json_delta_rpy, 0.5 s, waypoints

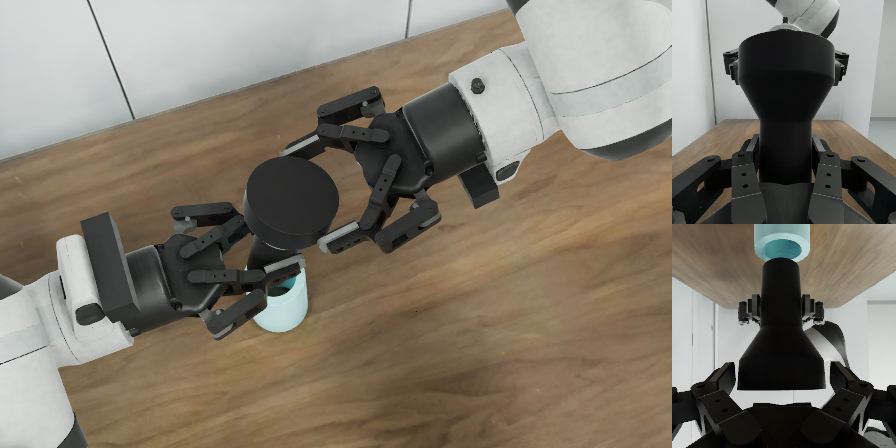R 483 -25 212, -1 96 -27, -100 -1 0, 85. L 484 8 146, 0 -100 4, -100 0 1, 42. Camera 154 73 827, 43 -16 -89, -35 -94 0

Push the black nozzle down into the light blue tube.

{"right": {"position": {"x": 0.1, "y": 13.3, "z": 3.1}, "rotation": {"roll": 0.6, "pitch": 0.0, "yaw": -0.1}, "grip": 0.99}, "left": {"position": {"x": -0.1, "y": 0.0, "z": -0.1}, "rotation": {"roll": 0.0, "pitch": 0.1, "yaw": 0.0}, "grip": 0.02}}
